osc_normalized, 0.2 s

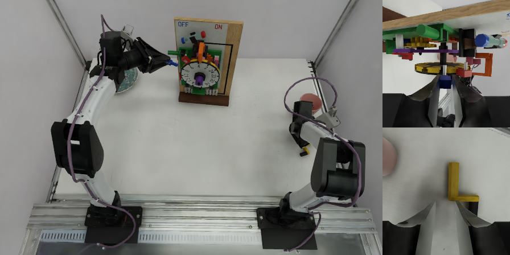R 299 -419 46, 26 -59 -76, -93 -36 -4, 31. L 472 124 310, 64 -72 -28, -6 -41 91, 18. Camera -169 18 962, 49 2 -87, 1 -100 -1

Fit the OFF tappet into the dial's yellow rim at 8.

[0.000, 0.000, 0.000, 0.000, 0.000, 0.000, 0.29, 0.001, 0.004, -0.001, 0.000, -0.005, 0.000, 1.00]
